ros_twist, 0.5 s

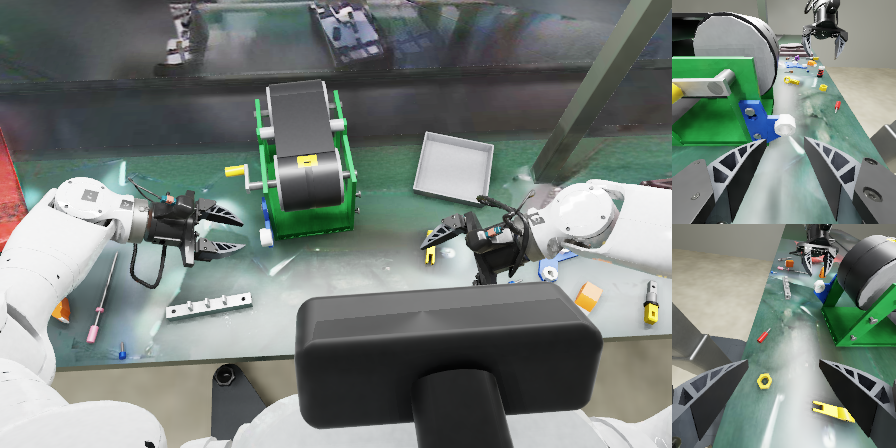R 339 -146 128, 1 77 -64, 99 6 9, 89. L 441 208 107, 8 -86 -50, -99 -10 1, 55. Camera 11 48 872, 50 -3 -87, -5 -100 0

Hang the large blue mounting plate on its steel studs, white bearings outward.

right_twist: {linear: {x: 0.078, y: -0.215, z: -0.023}, angular: {x: -1.06, y: 0.03, z: 0.37}}
right_gripper: {position: 0.089}
left_twist: {linear: {x: 0.000, y: 0.000, z: 0.000}, angular: {x: 0.00, y: 0.00, z: 0.00}}
left_gripper: {position: 0.056}
